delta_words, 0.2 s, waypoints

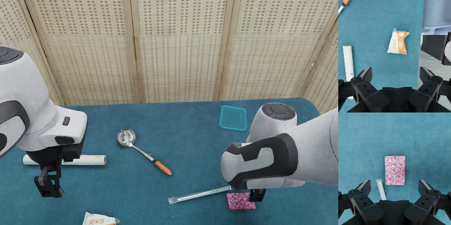R 237 725 398, 1 100 1, 3 1 -100, 85. L -249 530 317, -1 100 0, 4 0 -100, 85. Camera 835, -1 71 70, 100 1 0

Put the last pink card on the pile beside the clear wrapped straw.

R up 23 tipleft 1 L right 0 open 1
